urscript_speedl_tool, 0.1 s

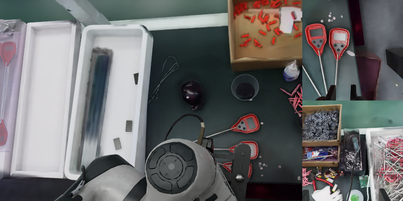R 423 582 77, 2 87 49, 100 2 -6, 89. L -99 863 25, 2 100 1, -18 2 -98, 23. Camera 985, -25 95 21, 97 25 0

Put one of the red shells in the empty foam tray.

speedl(in_tool([0.000, 0.000, 0.000, 0.00, 0.00, 0.00]), a=5) # right
rq_move(0) # right
speedl(in_tool([-0.003, 0.001, 0.018, -0.03, -0.01, 0.01]), a=5) # left
rq_move(186) # left
